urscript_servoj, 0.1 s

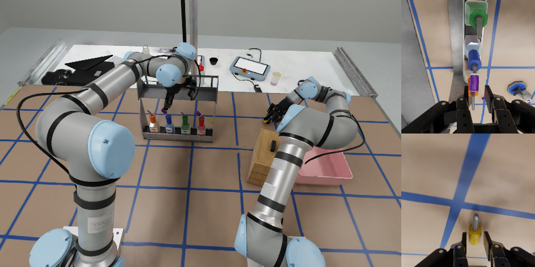R joints 65 -31 47 -79 -62 41, 756 -440 20, -19 62 -76, -96 -29 1, 28. L joints -109 -120 -68 -88 110 69, 627 120 237, 0 35 -94, -100 -1 0, 28. Camera -110 -63 949, 63 1 -78, 4 -100 1
servoj([1.1369, -0.5368, 0.8196, -1.3727, -1.0790, 0.7127]) # right
rq_move(174) # right
servoj([-1.8986, -2.0931, -1.1822, -1.5331, 1.9181, 1.2082]) # left
rq_move(176) # left

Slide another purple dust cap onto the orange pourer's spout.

servoj([1.1981, -0.6789, 1.0299, -1.6674, -1.2390, 0.8566]) # right
rq_move(176) # right
rq_move(174) # left
